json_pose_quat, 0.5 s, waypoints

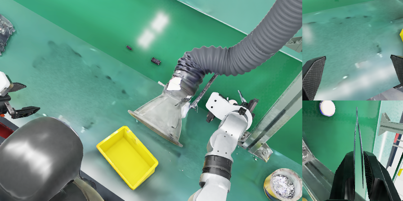R 468 -220 141, 76 -2 -65, 65 0 76, 10. L 163 278 164, 75 -32 -58, -35 -93 7, 82. Camera 14 -213 964, 36 24 -90, 55 -83 0
{"right": {"position": [0.468, -0.220, 0.141], "rotation": [0.300, 0.645, 0.641, 0.288], "gripper": 0.010}, "left": {"position": [0.163, 0.278, 0.164], "rotation": [0.111, 0.878, -0.142, 0.444], "gripper": 0.082}}

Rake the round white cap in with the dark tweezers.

{"right": {"position": [0.487, -0.214, 0.099], "rotation": [0.304, 0.655, 0.636, 0.272], "gripper": 0.000}}
